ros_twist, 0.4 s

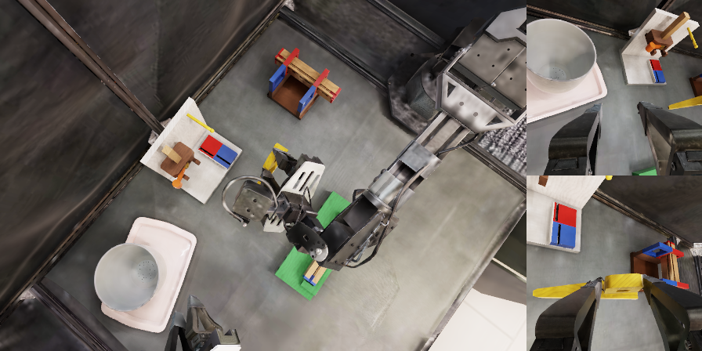R 171 -81 154, 74 -33 -58, 9 -81 58, 37. L 121 203 199, 76 -33 -56, -6 -90 44, 36. Camera 97 35 766, 12 -14 -98, -77 -64 0

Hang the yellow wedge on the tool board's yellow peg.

right_twist: {linear: {x: 0.127, y: 0.040, z: 0.001}, angular: {x: -0.35, y: -0.04, z: -0.01}}
right_gripper: {position: 0.000}
left_twist: {linear: {x: 0.000, y: 0.000, z: 0.000}, angular: {x: 0.00, y: 0.00, z: 0.00}}
left_gripper: {position: 0.037}
